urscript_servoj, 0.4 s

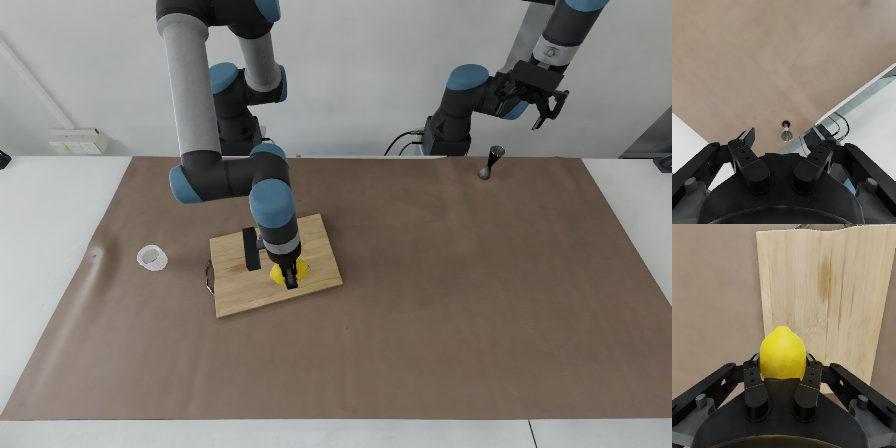R joints -169 -57 87 -120 -90 87, 635 -151 82, 0 0 -100, -97 -23 0, 54. L joints -203 -116 116 -89 -89 18, 330 413 300, -1 2 -100, -66 -75 -1, 85. Camera 981 -48 804, -56 2 -83, 1 100 1
servoj([-2.9546, -1.0027, 1.5211, -2.0894, -1.5702, 1.5212]) # right
rq_move(92) # right
servoj([-3.5448, -2.0275, 2.0217, -1.5500, -1.5557, 0.3146]) # left
rq_move(0) # left

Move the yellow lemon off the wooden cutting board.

servoj([-3.2283, -0.9235, 1.4400, -2.0824, -1.5717, 1.2471]) # right
rq_move(210) # right
